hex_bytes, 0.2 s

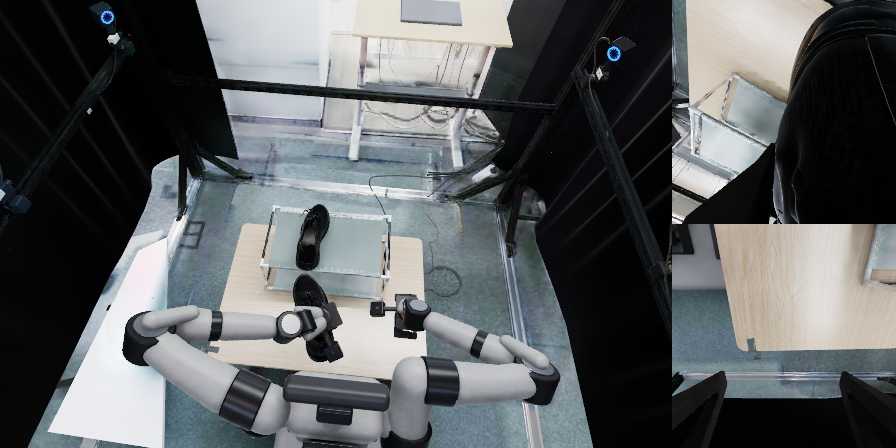R 232 1167 406, 1 100 2, 10 -2 99, 89. L -7 1074 375, 16 94 29, -91 26 -33, 17. Camera 1418, 2 83 55, 100 -2 0

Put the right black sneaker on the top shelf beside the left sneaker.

80080080080080080001D73D77186B8057CC8D3FFF
